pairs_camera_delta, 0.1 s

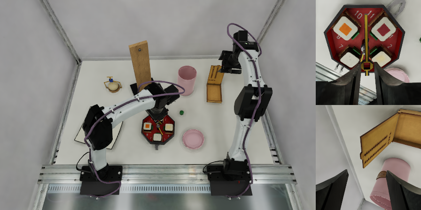R 343 -215 1017, 8 9 99, -11 99 -8, 61. L -1 68 922, -15 29 95, 75 -59 30, 21. Camera 970, -3 -49 -87

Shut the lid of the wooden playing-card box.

R: position x=+0 y=+0 z=+0 grip=+1 | L: position x=-2 y=+2 z=-1 rotation rx=-0.4 ry=-0.4 rz=+0.1 grip=-21
